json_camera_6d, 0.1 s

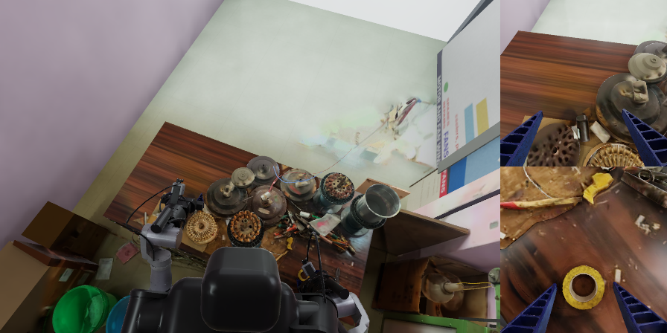R 240 478 1160, -26 -1 96, 87 -44 23, 74. L -258 110 1117, 13 -46 88, 98 18 -5, 103. Camera 1267, 2 -44 -90
{"right": {"position": [0.240, 0.478, 1.160], "rotation": [-0.425, -0.896, -0.130, 0.866, -0.444, 0.229], "gripper": 0.074}, "left": {"position": [-0.258, 0.110, 1.117], "rotation": [0.133, -0.871, -0.473, 0.983, 0.178, -0.051], "gripper": 0.103}}

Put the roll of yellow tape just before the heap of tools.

{"right": {"position": [0.239, 0.478, 1.163], "rotation": [-0.427, -0.895, -0.128, 0.865, -0.446, 0.230], "gripper": 0.074}, "left": {"position": [-0.258, 0.110, 1.117], "rotation": [0.133, -0.871, -0.473, 0.983, 0.178, -0.051], "gripper": 0.103}}
